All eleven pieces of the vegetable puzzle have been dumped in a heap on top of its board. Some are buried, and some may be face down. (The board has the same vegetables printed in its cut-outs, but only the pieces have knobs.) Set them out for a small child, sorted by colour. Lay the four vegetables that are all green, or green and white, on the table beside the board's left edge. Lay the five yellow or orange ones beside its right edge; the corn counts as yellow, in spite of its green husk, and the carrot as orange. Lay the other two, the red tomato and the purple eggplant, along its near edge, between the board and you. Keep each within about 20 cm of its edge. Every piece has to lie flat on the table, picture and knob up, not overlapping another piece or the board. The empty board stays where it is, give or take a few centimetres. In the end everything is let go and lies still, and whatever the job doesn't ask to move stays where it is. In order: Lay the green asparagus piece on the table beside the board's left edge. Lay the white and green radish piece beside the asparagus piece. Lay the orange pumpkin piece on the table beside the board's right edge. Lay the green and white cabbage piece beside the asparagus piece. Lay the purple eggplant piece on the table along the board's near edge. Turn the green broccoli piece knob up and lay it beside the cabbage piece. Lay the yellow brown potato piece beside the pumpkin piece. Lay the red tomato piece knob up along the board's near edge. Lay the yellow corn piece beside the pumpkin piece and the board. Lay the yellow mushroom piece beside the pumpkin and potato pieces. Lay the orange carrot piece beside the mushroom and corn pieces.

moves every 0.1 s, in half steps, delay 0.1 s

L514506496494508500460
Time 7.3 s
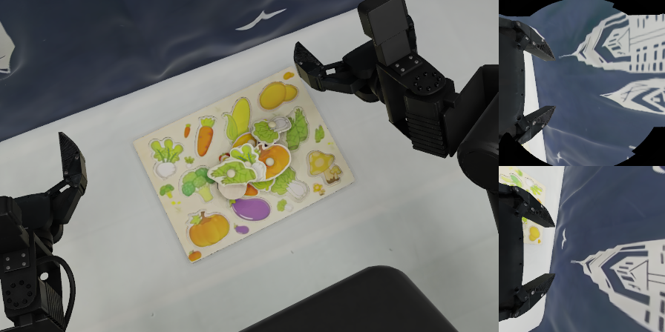C577 R528723353460560570586499550108e594714254 L423724314478529593597499524108e461713173

L529512494488518499460
L563522485477538500460e416480488
L587530479466552503460e385474500
L608538471456558508460
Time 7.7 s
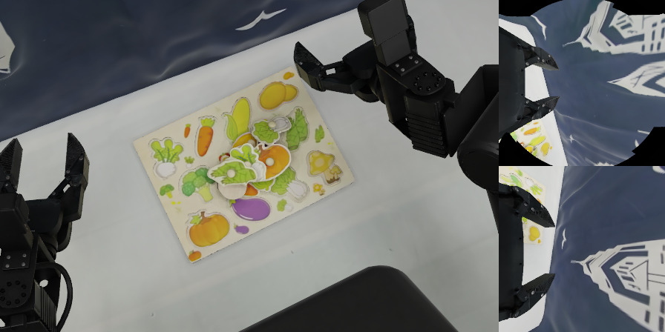C577 R528723353460560570586499550108e594714254 L433729311496541591600499505066e452711174

L625538472454558509464
L631538471454544509478
L631538473453530511491
L633530474456512508500
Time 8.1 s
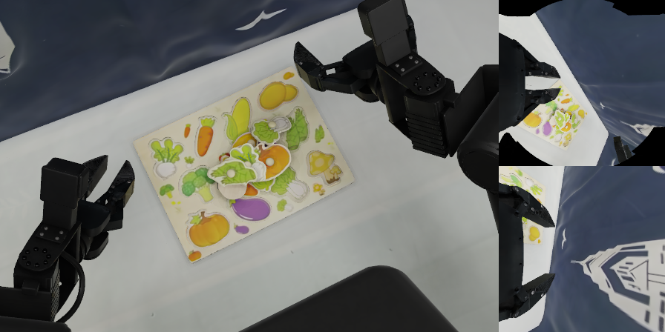C577 R528723353460560570586499550108e594714254 L461741302522574564595498470027e434709189

L579514494473502507500
L583532478460490509500e483484624
L608538467448482508500e491482633
L633544457438474505500e504480638
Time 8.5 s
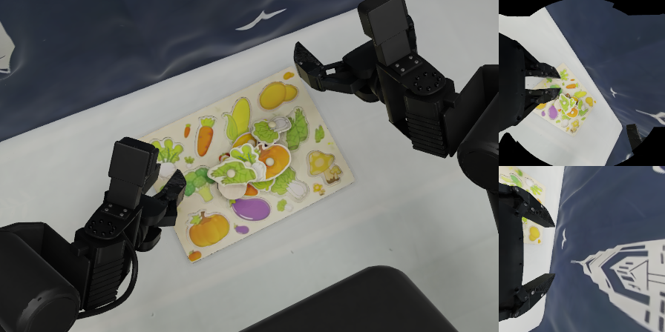C577 R528723353460560570586499550108e594714254 L472744302521580557595497469027e432709204

L615542454440472506500e499476625
L586548448440474507500e492470608
L545544453453482511500e490474576
L512528474476496512500e493484538
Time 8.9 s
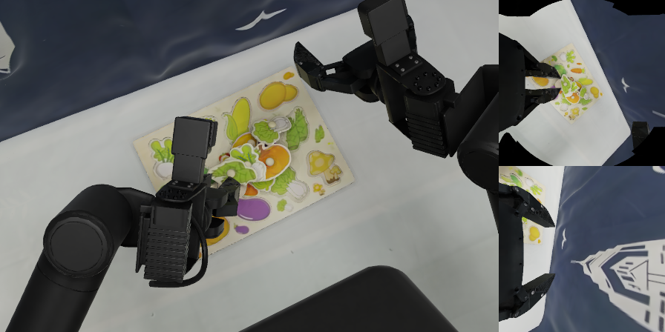C577 R528723353460560570586499550108e594714254 L491749297515593535598490485027e431706219

L500508494494500505500
hold
hold
hold
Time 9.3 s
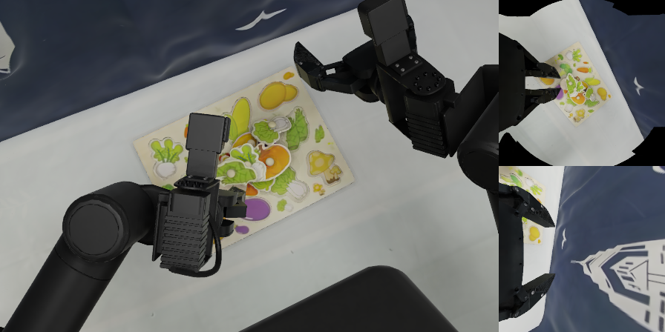C577 R528723353460560570586499550108e594714254 L490750296513594533599492485027e431705222

hold
L502508507
L504514516501500498500
L507530533502500492500e489488516
L508542550503500490500e492486521
L499548546
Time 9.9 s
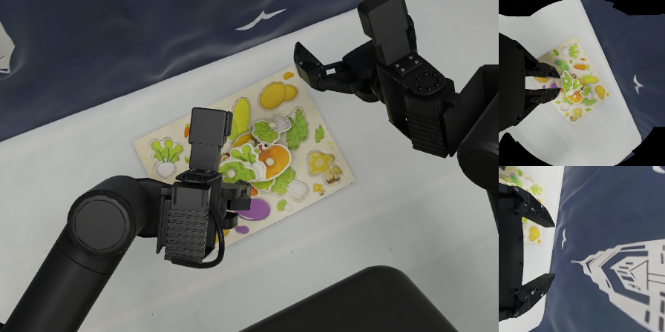C577 R528723353460560570586499550108e594714254 L493754301517593534598488485027e431704224

L505546533501500498500
L508534517
L504524509
L503512503
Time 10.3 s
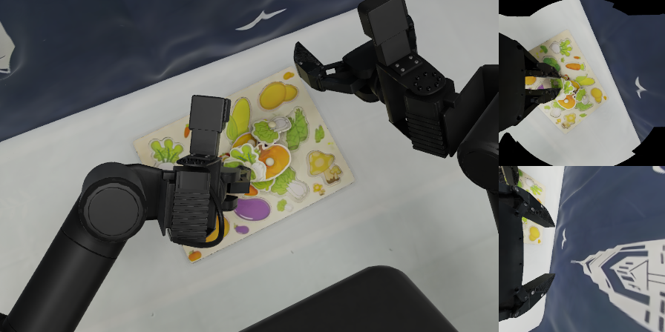C577 R528723353460560570586499550108e594714254 L493763308518592535598487485027e432704227

L500506500
hold
hold
hold
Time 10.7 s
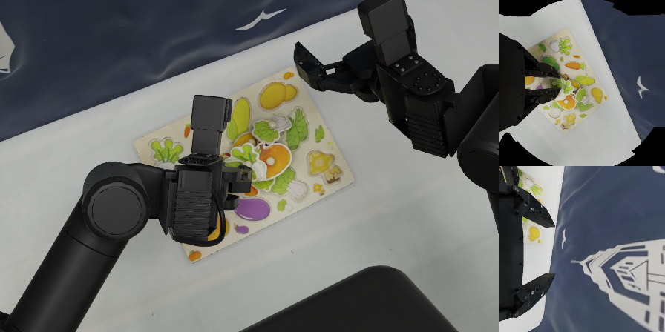C577 R528723353460560570586499550108e594714254 L493763308518592535598487485027e433704227

L498502499500500500473
L498500499500500500473
L500500500500500500482
L500500500500500500488
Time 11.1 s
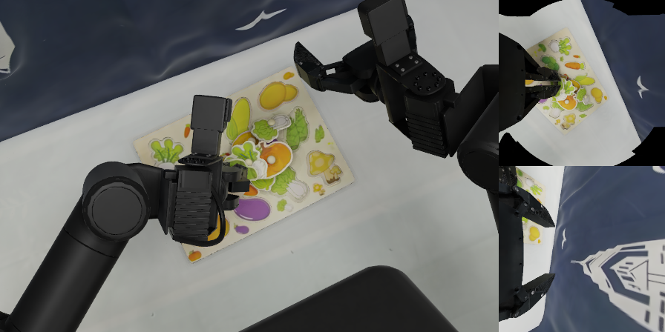C577 R528723353460560570586499550108e594714254 L493763308518592535598487485012e433704227

L498500499500500500488
L498500499500500500488
L500486500
L500472500
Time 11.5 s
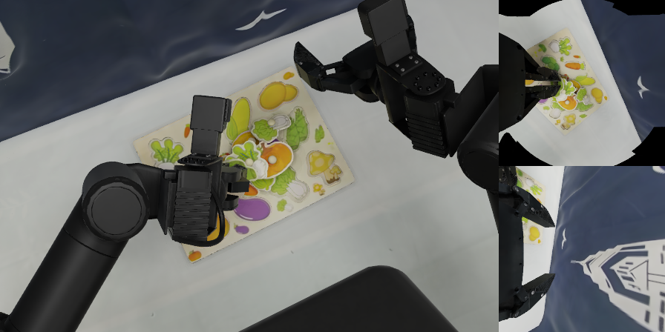C577 R528723353460560570586499550108e594714254 L493763307518592534598487485012e432704227

L475448501497500503490
L448434500493500504490
L400460500486498511490
L368494495479496515490e428428525
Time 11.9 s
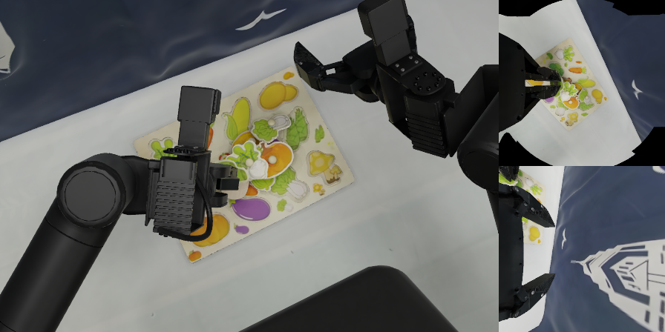C577 R528723353460560570586499550108e594714254 L487754305517594529598487485012e428700230

L351512490472494517490e427416531
L349510490470496518490
L363530491472498517490
L375552493477498516490
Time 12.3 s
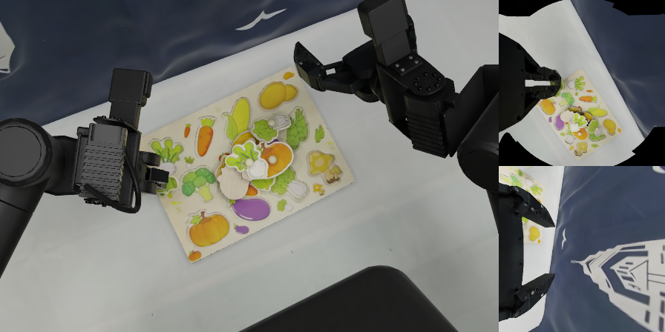C577 R528723353460560570586499550108e594714254 L460757302506599510599495489012e417687235

L425566493485498510490e500476527
L470568497491498504490e507488521
L490548499
L498532499
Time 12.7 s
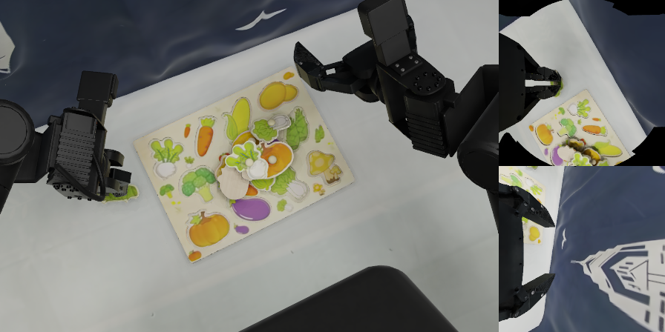C577 R528723353460560570586499550108e594714254 L445770301500600500600500490012e417683240

L506514500
L504504499e496494501
L504502499e494492500
hold
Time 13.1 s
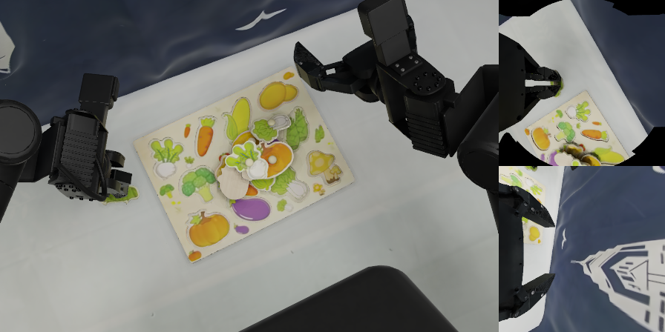C577 R528723353460560570586499550108e594714254 L446771302500600500600500490012e418683241

hold
hold
hold
L502502499500500500514
L502500499500500500514
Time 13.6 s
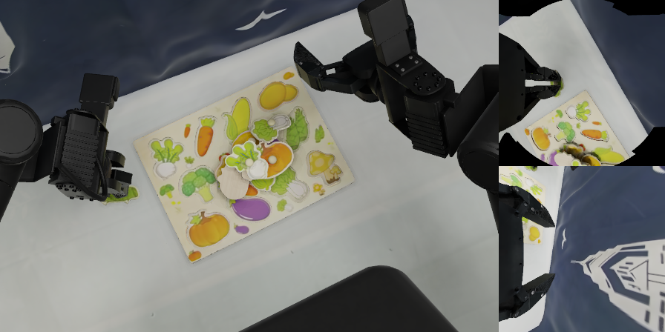C577 R528723353460560570586499550108e594714254 L446772302500600500599500490013e418682241

L501488498500500500512
L498474501502500501505
L505444506e476462503
L514418508e472448511
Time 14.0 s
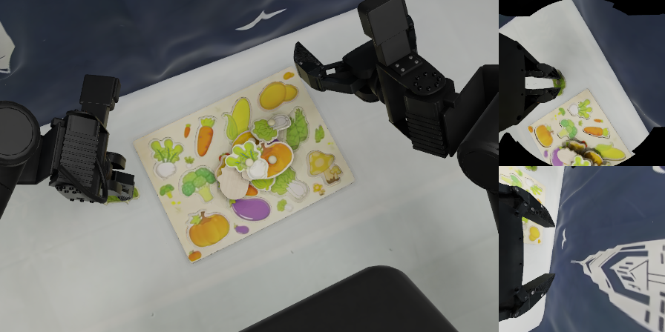C577 R528723353460560570586499550108e594714254 L448767300502600499600498491025e417680241

L552424513503504505500
L592444514500504506500
L628472512499508504500
L631486515501508504500e549488560
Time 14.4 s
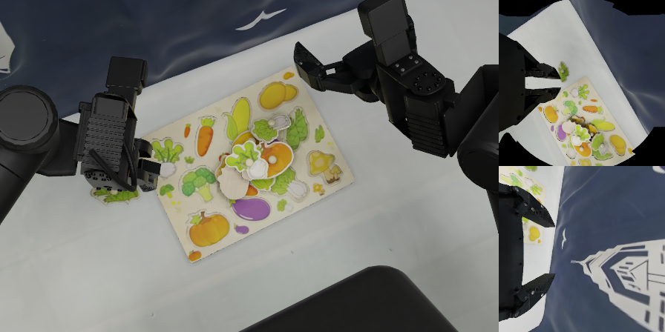C577 R528723353460560570586499550108e594714254 L460756302499600499599501489025e417676245

L632494511501506504500e557484562
L628492512502506507500
L613494512501504504500
L603494511499504502500
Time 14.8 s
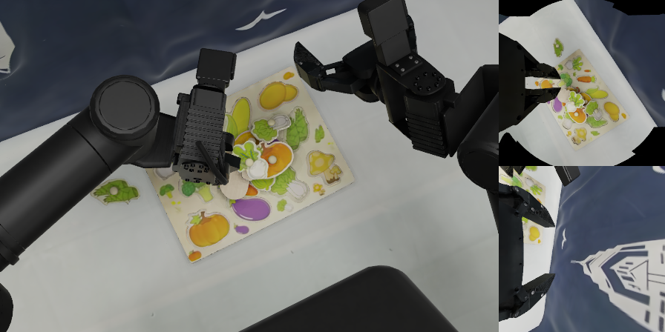C577 R528723353460560570586499550108e594714254 L487755304496600499599504486025e429675256

L564498508e543474538
L543498504e524464532
L508494509
L502494507
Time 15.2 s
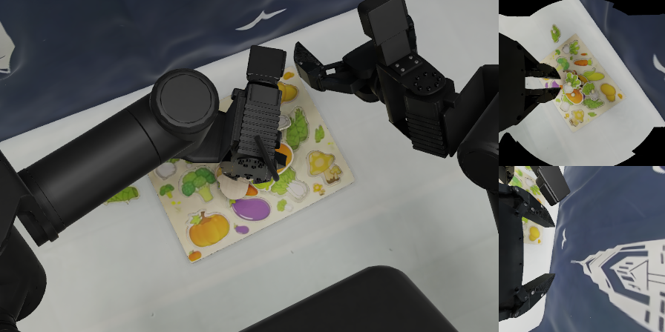C577 R528723353460560570586499550108e594714254 L499755305495600499599504485025e437672263

L499498504
L499498504
L499498504
L499496504
L499498504
L501498502
